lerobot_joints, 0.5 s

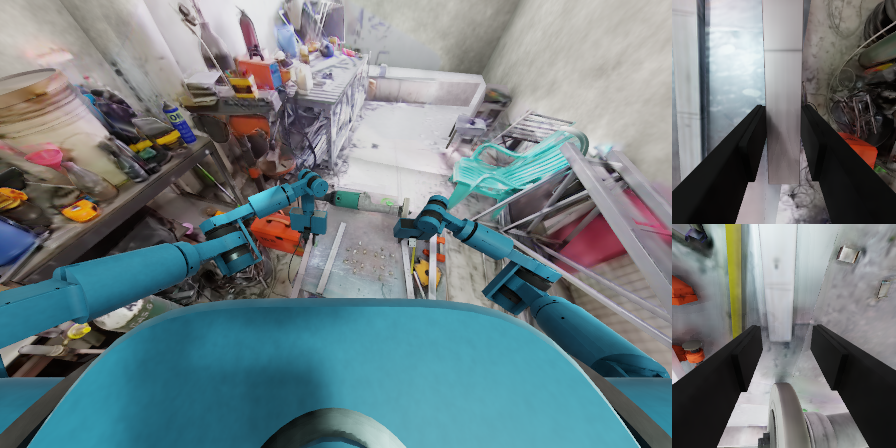R joints 140 -72 26 89 43 -93 63, 494 -305 46, 17 0 -99, 9 100 1, 42. L joints -136 -107 149 -48 -41 99 136, 485 112 52, -25 5 -97, 17 98 0, 26. Torso joints 362. Base. Camera 63 -1 755, 59 0 -81, 0 -100 0
{"right_j1.pos": 139.8, "right_j2.pos": -71.7, "right_j3.pos": 25.9, "right_j4.pos": 89.1, "right_j5.pos": 43.1, "right_j6.pos": -93.1, "right_j7.pos": 63.5, "right_grip.pos": 58, "left_j1.pos": -135.9, "left_j2.pos": -106.7, "left_j3.pos": 148.8, "left_j4.pos": -48.4, "left_j5.pos": -40.8, "left_j6.pos": 98.7, "left_j7.pos": 135.8, "left_grip.pos": 36, "t1.pos": 361.6, "forward.pos": 0.0, "left.pos": 0.0, "turn_left.pos": 0.0}

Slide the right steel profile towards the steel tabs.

{"right_j1.pos": 137.0, "right_j2.pos": -72.3, "right_j3.pos": 26.2, "right_j4.pos": 86.5, "right_j5.pos": 39.9, "right_j6.pos": -90.5, "right_j7.pos": 62.0, "right_grip.pos": 0, "left_j1.pos": -135.9, "left_j2.pos": -106.7, "left_j3.pos": 148.8, "left_j4.pos": -48.4, "left_j5.pos": -40.8, "left_j6.pos": 98.7, "left_j7.pos": 135.8, "left_grip.pos": 0, "t1.pos": 361.6, "forward.pos": 0.0, "left.pos": 0.0, "turn_left.pos": 0.0}
